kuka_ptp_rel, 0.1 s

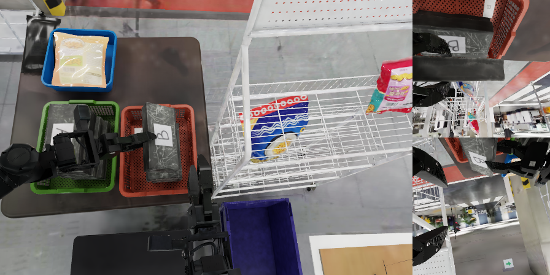R joints 54 -43 10 -140 52 32 -24, 337 -259 215, 99 6 -8, 9 -18 98, 80. L joints -33 21 -58 -76 114 27 17, 448 -127 43, 28 -79 -55, 4 -56 83, 48. Camera 171 -218 867, 32 -10 -94, -5 -99 9

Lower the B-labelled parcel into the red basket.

R: GRIP(79.3)
L: PTP_REL {A1 -0.30, A2 -0.41, A3 -0.40, A4 0.95, A5 -0.24, A6 0.32, A7 -0.18}
L: GRIP(5.3)
